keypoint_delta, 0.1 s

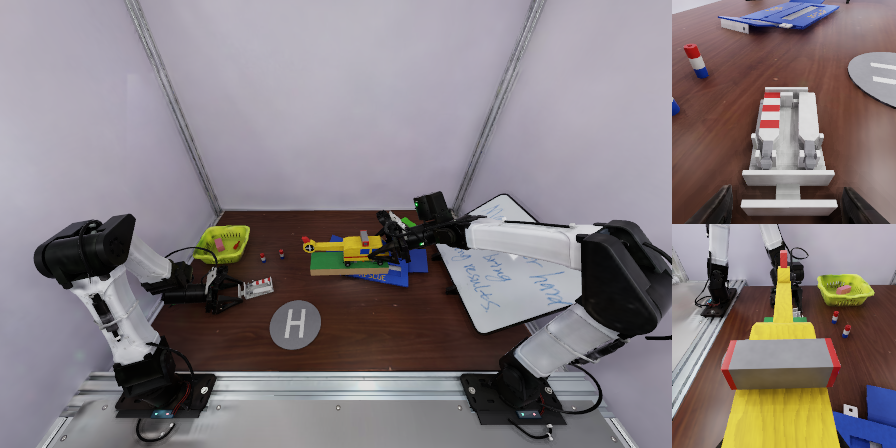R 93 441 437, -94 34 -4, -4 1 100, 44. L -324 638 443, 88 36 29, 32 -1 -95, 69. Camera 651, 0 63 78, 100 1 0

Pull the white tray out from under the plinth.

R498500501498500546501498459 L500495501505492498502490506
